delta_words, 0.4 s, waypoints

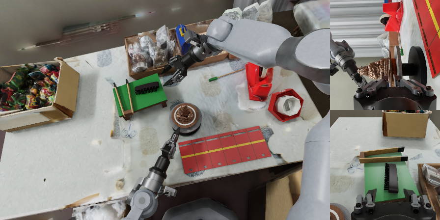R -107 711 486, -76 64 -10, -14 -2 99, 60. L -56 773 280, 44 1 90, 0 100 -1, 12. Camera 851, -13 89 43, 99 14 0

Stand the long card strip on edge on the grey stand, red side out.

R right 146 up 6 near 21 tipright 6 L left 47 up 5 near 55 tipnear 13 ccw 4 tipright 21 close 1
